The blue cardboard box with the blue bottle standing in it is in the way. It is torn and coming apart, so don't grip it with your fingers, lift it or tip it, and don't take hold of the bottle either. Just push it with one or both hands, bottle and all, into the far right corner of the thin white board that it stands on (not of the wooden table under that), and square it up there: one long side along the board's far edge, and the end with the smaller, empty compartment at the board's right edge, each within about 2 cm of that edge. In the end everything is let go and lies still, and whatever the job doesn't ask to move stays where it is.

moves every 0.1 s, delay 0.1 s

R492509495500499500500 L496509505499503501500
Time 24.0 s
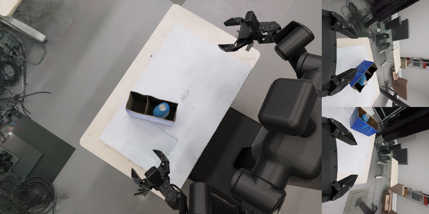C579 R562788391421558521527502596108e666775323 L478788254447559561575499566108e581777194

R484518490500498500500 L492518510497505501500
R474532482499496499500 L488532515495508501500
R467539478500495499500e501500505 L484537521494510502500
R463542474499495499500e499500508 L483542522494510502500
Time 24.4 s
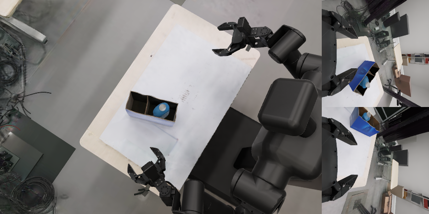C579 R554796387420557520524500597108e665775322 L473796259450560563580504559108e578776192

R465544474499495498500 L483541523495511502500e473496491
R464542474500495499500 L483542522494511502500e470496494
R463541475500495499500 L482541521493510503500
R463542475499495499500e484506515 L483541523494511502500
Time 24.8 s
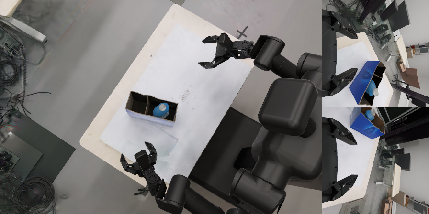C579 R540813377421559515518500598108e662777324 L466813267457564564588512546108e567775190

R461541476500495500500e482506518 L482541523494511502500
R463541477500495499500 L481540523493511503500
R462541476500495499500 L482539524493511503500
R461539477500495500500 L482539524494510502500
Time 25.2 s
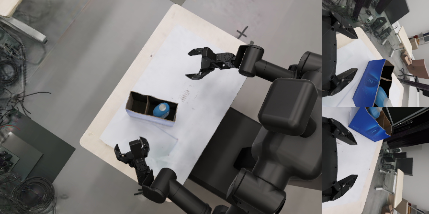C579 R526830368420560510512499599108e654779329 L458829277465568564593519530108e554775194

R461540476500495500500e468506513 L482539525494509502500
R464537478500497500500e469504515 L484536523495508502500
R468534481500496499500 L485533522496507502500
R475526485500497499500 L489526518496505502500
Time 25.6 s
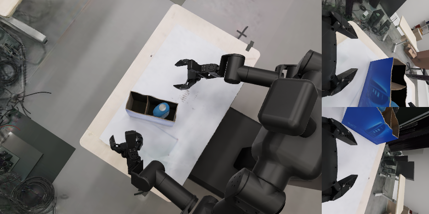C579 R511846359420560506507499600108e642782332 L451844286471572563596525516108e542774203

R479518488 L492519515497504501500
R488509494e489499507 L496509508
R496502498e497499509 L498503502
R499499502
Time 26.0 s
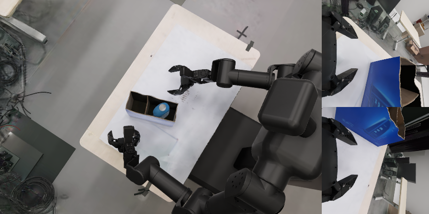C579 R505853355420560504505500600108e634782333 L449851290473574562596526511108e536774210

hold
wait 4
R497506486500499500500 L504505514
R493511472500498500500 L507511528500498500500
R492511465 L510510533
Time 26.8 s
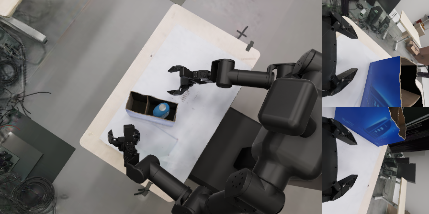C579 R504854352420560504504499600108e633782334 L449852293472574562596527512108e536774212

R492506470e493500501 L509507529
R493503475e495499506 L505503523
R494502479 L505502521
R502501480 L499501517500501500500
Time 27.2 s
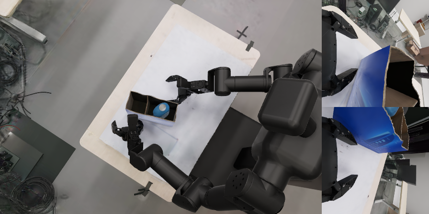C579 R501857341420560503504499600108e631783332 L452855305472574562596526513108e536775220

R508500478 L495500514500503500500
R513501472499501501500e513500498 L491498516500503501500
R513501468e512500498 L489499519500503501500
R514502469 L491499526
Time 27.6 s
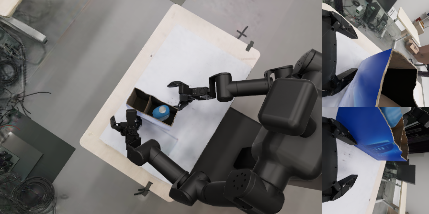C579 R504857333420559505505499600108e634783331 L450855311473573562596527509108e532773226

R514501472 L492498529499501501500
R515501481500499500500 L498497535500500502500
R516500486499498500500e513497510 L501497537
R515500491e512497514 L508499536500500501500e494490524
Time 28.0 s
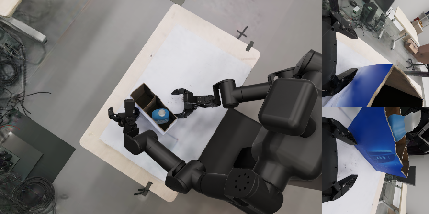C579 R509857324420560503504500600108e639783329 L448855323472573562595529509108e528769238

R514500493 L510498535e496490521
R511498492 L515499532499502502500
R513501492 L518499532
R511501492 L521500528499501500500
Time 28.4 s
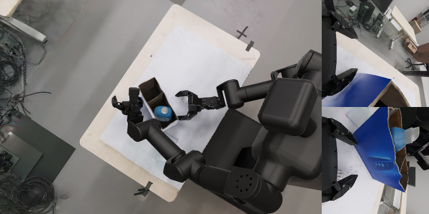C579 R514857321420559503503500600108e643782332 L452854337471572562595531508108e528766247

R510500492500501500500 L524500527500502500500
R509500492 L527499525
R509500491e505498506 L530502522500502500500
R508500492e503498507 L530502519500503499500e504503499
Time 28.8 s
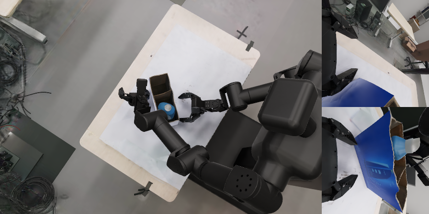C579 R518857318420560504504500600108e645781331 L461854347471572563595532507108e531767251

R506499494500500500500 L528501516500503499500e501502497
R501498495500500500500 L519501510499505501500
R500500494499498500500 L515501509500505500500
R492500495 L505499489500507498500
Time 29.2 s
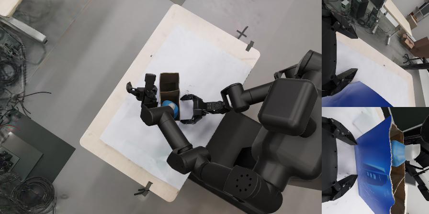C579 R520857316420560503504500600108e646781332 L470854353475572564595531502108e532768250

R485499496500498500500 L497495471500509496500
R495491505e497499511 L488495447500511495460
R508483515500501501500e512494517 L490493436501515494460e476495444
R520474530 L493494429501515494460e478491444
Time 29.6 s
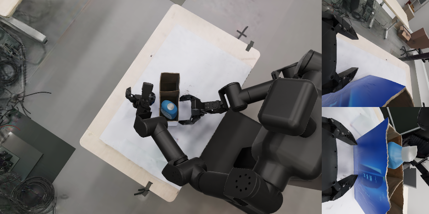C579 R518855317420560502502501600108e646780335 L471851341491573568596525487095e528769238

R527469534500502501500 L498496429500515495464
R528465540 L511497433500512496479
R528466539500502500500 L517498432500509497489
R525464541501503500500e532479517 L529497436500500500500
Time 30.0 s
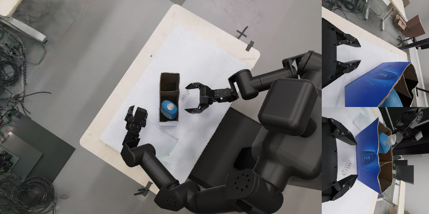C579 R527842331419559504505501600108e657774345 L472849313509572569593519468052e523765215

R523464540501504501500e531478513 L535495441500492503500
R521467536500505501500 L551498447499488504500
R519470534500505500500 L557500451498485504500e547484431
R514476526500504500500 L560502460499487503500e545485447
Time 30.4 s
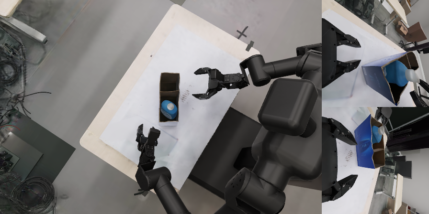C579 R536828346419558508511501599108e668766351 L485847290495572569595525481051e534761186

R510482521501503500500 L556504465499488502500
R506492510 L543505472499491501500
R503497504 L535504480499494501500
L518502489
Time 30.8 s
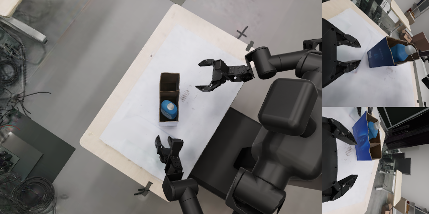C579 R539822353419558512515500599108e672761354 L504848278481572567596529497051e547756171

L508501496
L499499499
L498499499
L498500499
L499500499
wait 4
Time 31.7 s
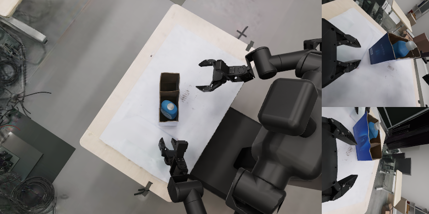C579 R539822353420558512515500599108e672761354 L507848277479572566596529498051e549755170

hold
L501505514
L502511529500501500500
L505509536
L503506532
L501503528
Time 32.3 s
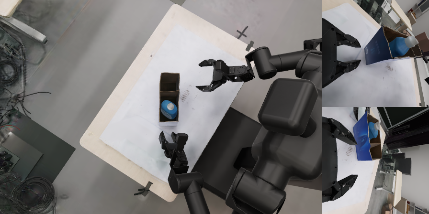C579 R539822353420558512515500599108e672761354 L507852286479572566596530497051e550762176

L501502525500501499500
L499501525500503499500
L498500526500505499500
L497499529500505500500
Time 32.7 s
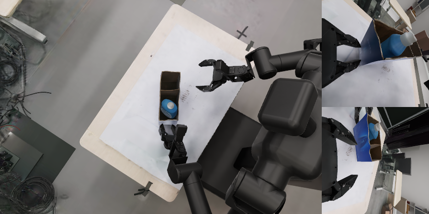C579 R539822353420558512515500599108e672761354 L507852296482573566596529495051e548767183

L497499531501505500500
L499499532501506500500
L498499531500506500500
L499499532500506500500
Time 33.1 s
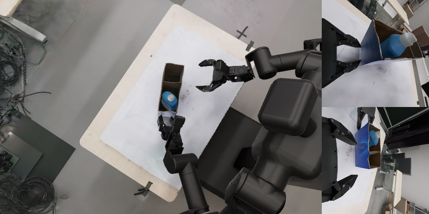C579 R539822353420558512515500599108e672761354 L506853307487573567595529487051e545771192

L499499532500505501500
L500499532501505501500e496509526
L502499532501506500500
L502500531500506500500
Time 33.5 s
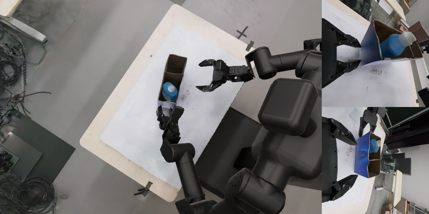C579 R539822353420558512515500599108e672761354 L505853319491573568594529480051e541774202

L501498531500506501500
L503498532501506502500
L504499532501506502500
L506499531500506501500
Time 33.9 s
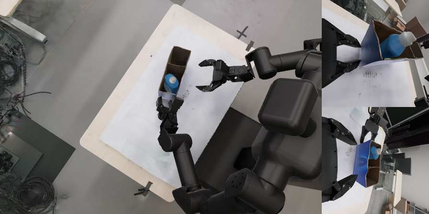C579 R539822353420558512515500599108e672761354 L505852330495573568591531473051e538775212

L505498531501506502500
L505498532501506502500
L506499531500505502500
L507498531501505503500
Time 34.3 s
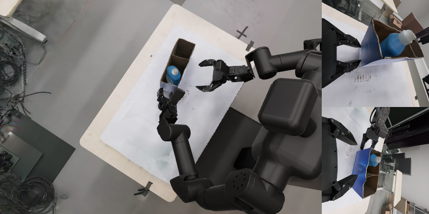C579 R539822353420558512515500599108e672761354 L506852342498573569588534467051e536776223

L508499531501506503500
L508499530501506503500
L508498531501506503500
L509499530501506503500
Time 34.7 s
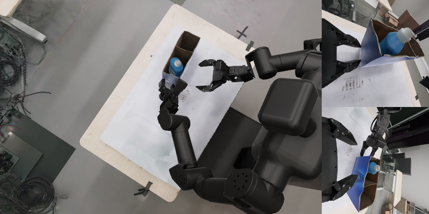C579 R539822353420558512515500599108e672761354 L509852354500572570584538461051e535775234

L509498530501505504500
R504507506500502499500 L510498529501505504500
R508514511500504499500 L511498530502506504500
R514523521500507499500 L509498526502505504500
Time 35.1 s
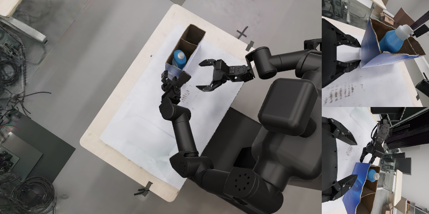C579 R540824354420558513516500599108e673761354 L512852365502571571579543456051e536772244

R517528526500509498500 L508499522501504504500e497489523
R517530529500509497500 L501491503501499500500e491496497
R515529531499509498500 L493482486501496497500
R514528532499510498500 L487474467502492494500
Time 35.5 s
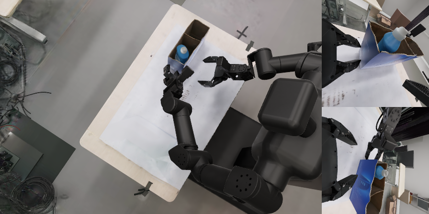C579 R546834365423560522527500596108e674762350 L513849370501569572578545456051e534770247

R514528532498511497500e496511485 L486467458503490493500
R512526532498511497500e493512485 L487463455504489495500
R510525533498511497500 L489463455504489496500
R509523530499510498500 L492467459504489496500
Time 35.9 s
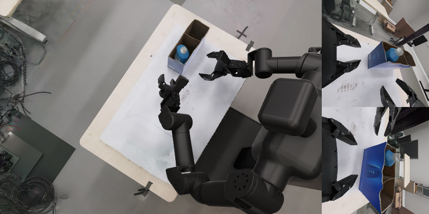C579 R552845377430564531541501591108e673765346 L507836353495567574586540470051e532773226

R508520528499509498500 L492469463504488497500
R506515521499507498500 L496477472503491497500
R503510517500506499500 L499483479502493497500
R500506508500503500500 L499491489501496499500
